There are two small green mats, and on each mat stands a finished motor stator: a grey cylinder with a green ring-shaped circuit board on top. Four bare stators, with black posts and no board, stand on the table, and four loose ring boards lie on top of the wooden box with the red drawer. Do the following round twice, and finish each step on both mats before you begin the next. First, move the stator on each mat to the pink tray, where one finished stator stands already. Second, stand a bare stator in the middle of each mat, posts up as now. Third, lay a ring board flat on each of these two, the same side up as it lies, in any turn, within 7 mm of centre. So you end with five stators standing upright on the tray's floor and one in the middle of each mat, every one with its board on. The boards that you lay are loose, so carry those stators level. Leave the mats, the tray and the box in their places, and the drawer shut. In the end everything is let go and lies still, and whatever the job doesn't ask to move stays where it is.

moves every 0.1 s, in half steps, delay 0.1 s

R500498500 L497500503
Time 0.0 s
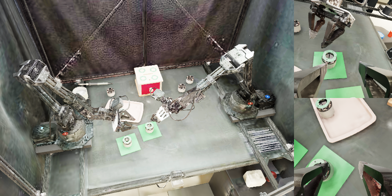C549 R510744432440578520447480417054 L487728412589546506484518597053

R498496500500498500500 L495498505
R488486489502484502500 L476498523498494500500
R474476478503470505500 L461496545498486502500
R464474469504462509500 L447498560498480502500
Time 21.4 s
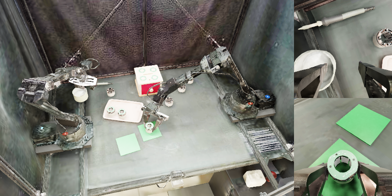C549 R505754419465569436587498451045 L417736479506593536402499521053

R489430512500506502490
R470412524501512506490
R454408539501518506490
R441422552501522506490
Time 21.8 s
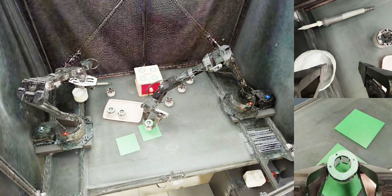C549 R503747420464570438585496447045 L417736479506593536402499521053

R434432565501526506490
R431444570501528506490
R430454572501530506490
R431464570503530507490
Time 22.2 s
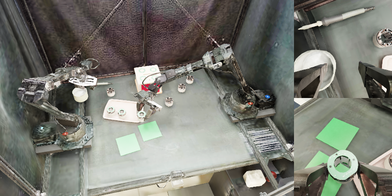C549 R493738428455569444576497436045 L417736479506593536402499521053

R432476573501530504490
R433480571502528502490
R432480573502530502490
R432482575502530502490
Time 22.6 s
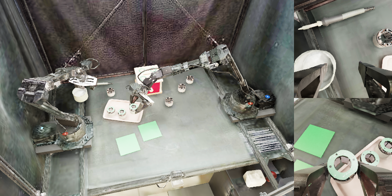C549 R482735438446570452565497424045 L417736479506593536402499521053

R432484575503528503490
R430488574503528505490
R429490576503528505490
R433502577501526504490
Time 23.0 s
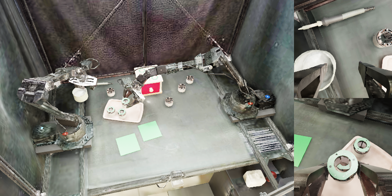C549 R471735448440570462552497414045 L417736479506593536402499521053

R434506575503526505490
R443522569503524505490
R454532559503520505490
R468518542503514507490
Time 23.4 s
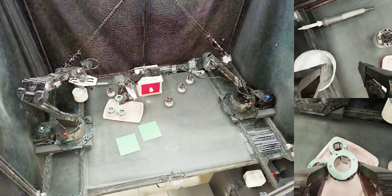C549 R461741457436571471540498408045 L417736479506593536402499521053

R478516532501510506490
R482512527501508506490
R484518525501508504490
R486500524501508506490
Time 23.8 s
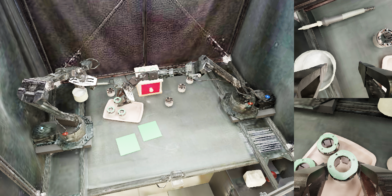C549 R458748459435571473536498407045 L417736479506593536402499521053

R489498520501506506490
R490496518501504506490
R494500519501504504490
R494492519501504504490
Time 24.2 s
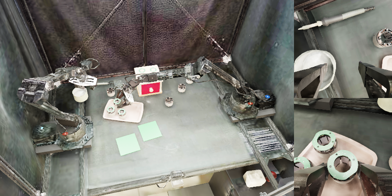C549 R458752460434571474535498406045 L417736479506593536402499521053

R494484519501504504490
R492482519501504506490
R494482519501504504490
R492482517501504504490
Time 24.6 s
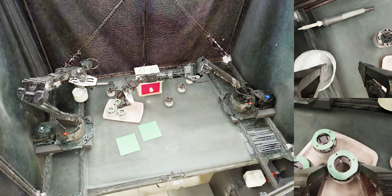C549 R457752460434570474535498406045 L417736479506593536402499521053

R494484517
R495494511
R496502509
R497504503
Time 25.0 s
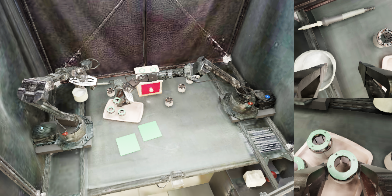C549 R457752462433570475534499406045 L417736479506593536402499521053

R500512498
R500514498
R500514498
R502512500
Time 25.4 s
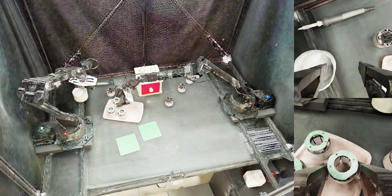C549 R456752462432569476533499406045 L417736479506593536402499521053

R502510498
R502506498
R502506498
R502504498
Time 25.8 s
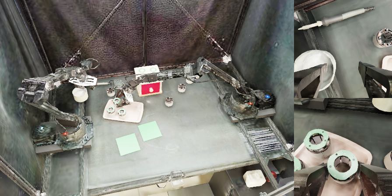C549 R456753462432569476533499406045 L417736479506593536402499521053

R503506497
R502506498
R502506498
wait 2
R500504498
R501502496
hold
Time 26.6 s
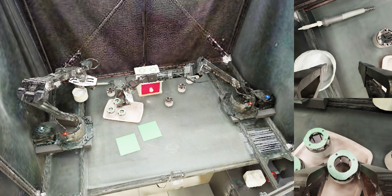C549 R457753462432569476533499406045 L417736479506593536402499521053

hold
hold
hold
R500500498500500500514
R498498498500500502509
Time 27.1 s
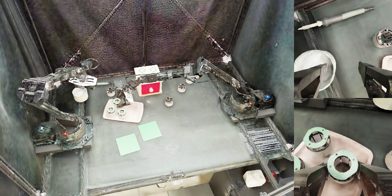C549 R457754462433570475533499406046 L417736479506593536402499521053

R498496498500500502507
hold
hold
hold
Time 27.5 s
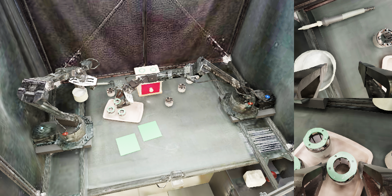C549 R457754462432569475533499406052 L417736479506593536402499521053

R500496498
R500496500
R496470501 L506504501500504500500
R493446503 L514504503500510500500
R487414503 L532508505500526500500
R485394505502502502500 L548512507500538500500
R497390505502504500500 L555512510502542500500
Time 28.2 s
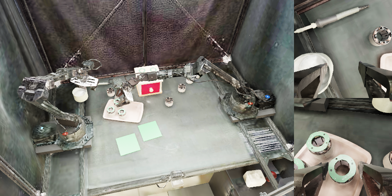C549 R456749462434571475533498406052 L420737479510593535405498531053

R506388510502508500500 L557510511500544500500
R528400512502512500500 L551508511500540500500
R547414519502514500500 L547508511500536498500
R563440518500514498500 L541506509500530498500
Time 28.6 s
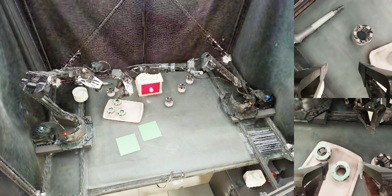C549 R459734464434572479527498404052 L429740481518593531416498555053

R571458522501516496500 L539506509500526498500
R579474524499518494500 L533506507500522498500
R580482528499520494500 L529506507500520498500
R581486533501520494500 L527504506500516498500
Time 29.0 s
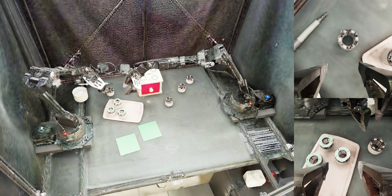C549 R472728466435575485519497402052 L435742481523593527426499568053

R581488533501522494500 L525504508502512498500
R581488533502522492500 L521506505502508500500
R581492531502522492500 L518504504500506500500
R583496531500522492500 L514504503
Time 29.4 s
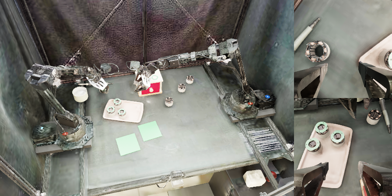C549 R486726470437578493506496400052 L439743482525593526431499572053

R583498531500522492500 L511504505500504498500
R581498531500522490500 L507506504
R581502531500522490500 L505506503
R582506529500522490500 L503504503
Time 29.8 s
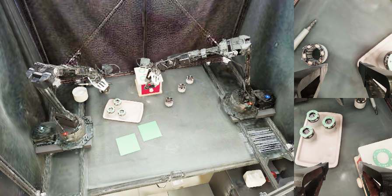C549 R500724473441581500492495400052 L440744482526593525432499573053

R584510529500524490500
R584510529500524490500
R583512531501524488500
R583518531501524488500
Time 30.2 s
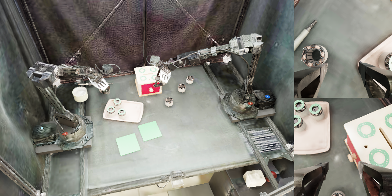C549 R514724477446584508478495403052 L440745483526593525432499573053

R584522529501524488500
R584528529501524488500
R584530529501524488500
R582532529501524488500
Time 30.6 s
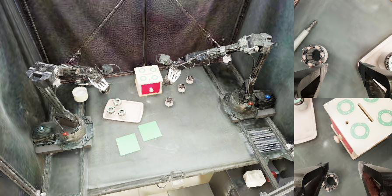C549 R528726481452586515463496407052 L440745483526593525432499574053

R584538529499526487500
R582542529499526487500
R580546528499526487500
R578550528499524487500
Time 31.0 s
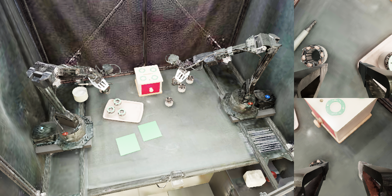C549 R542730485459588521449497414052 L440745483527593525432499574053

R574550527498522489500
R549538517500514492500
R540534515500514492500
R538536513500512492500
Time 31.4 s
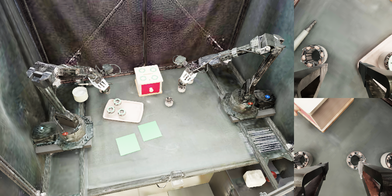C549 R552735488464590525439498421052 L440745483527593525432499574053

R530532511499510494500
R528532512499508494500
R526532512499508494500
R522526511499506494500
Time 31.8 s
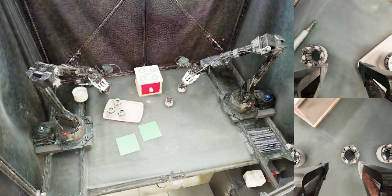C549 R556738489467590527435498424053 L440745483527593525432499574053

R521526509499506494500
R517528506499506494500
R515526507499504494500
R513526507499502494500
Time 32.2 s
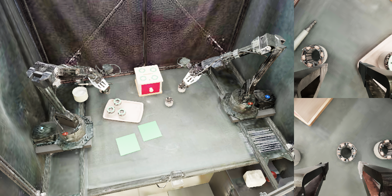C549 R559740490467591527433498426053 L440745483527593525432499574053

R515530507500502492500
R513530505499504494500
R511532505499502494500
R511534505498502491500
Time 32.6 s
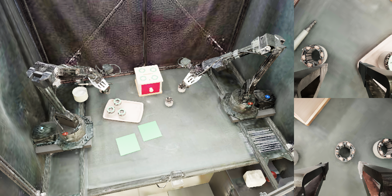C549 R559741490467590528432498427053 L440745483527593525432499574053

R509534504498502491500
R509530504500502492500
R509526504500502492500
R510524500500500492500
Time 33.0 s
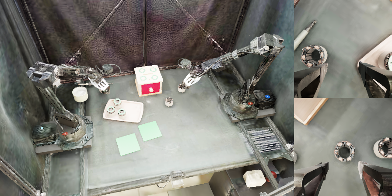C549 R559743490467590528431498427053 L440745483527593525432499574053

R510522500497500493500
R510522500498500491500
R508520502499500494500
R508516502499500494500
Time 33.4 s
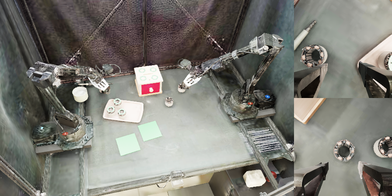C549 R560744490469591528431499427053 L440745483527593525433499574053

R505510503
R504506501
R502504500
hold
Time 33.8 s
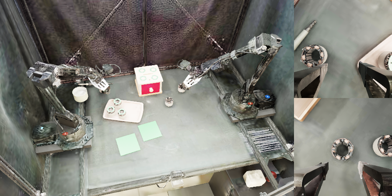C549 R560746491470591528431500427053 L440745483527593525433499574053

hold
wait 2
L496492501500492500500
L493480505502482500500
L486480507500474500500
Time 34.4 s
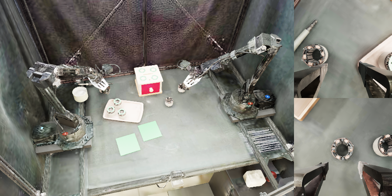C549 R561746491471591528431500427053 L440744483526593526430499572053

L483484511500472500500
L483490513500472500500
L484492517502474500500
L484494517504476501500
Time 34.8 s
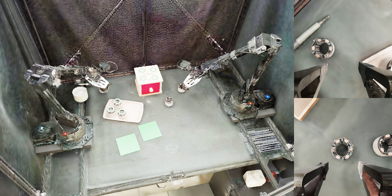C549 R561746491471592528431500427053 L437742484520593529419499558053

L486494517504478501500
L486496515502480500500
L487498513502482500500
L489498514502484500500
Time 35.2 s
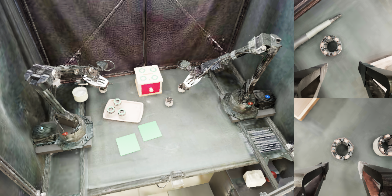C549 R561746491471592528431500427053 L434742485516593532412498547053

L491500514502486500500
L489502512500486500500
L487502511500486500500
L489502514500490498500
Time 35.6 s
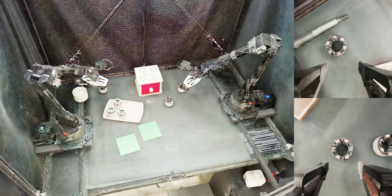C549 R561746491471592528431500427053 L432742486513593534408498540053

L486504515502492498500
L489508514502492500500
L490510510500494500500
L492512506
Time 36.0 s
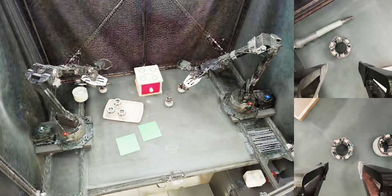C549 R561746491471592528431500427053 L431743488512593535407498536053

L495514505
L493512503
L496508501
L494506501
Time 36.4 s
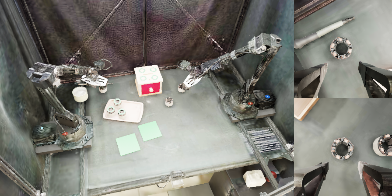C549 R561746491471592528431500427053 L431744489512593535407498536053

L494506501
L494506501
L494506501
L496504499
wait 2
